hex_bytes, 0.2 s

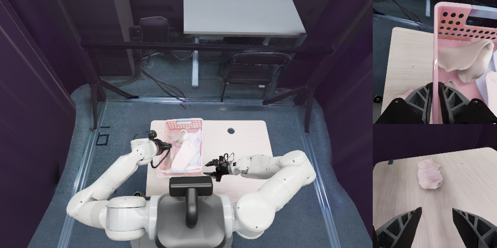R 150 1264 446, -78 61 15, 20 1 98, 43. L -88 1074 505, 31 81 50, 94 -33 -4, 6. Camera 1367, 2 86 51, 100 -3 0

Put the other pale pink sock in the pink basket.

7F27FC8158107FE7F67398208167E2800800800FFF
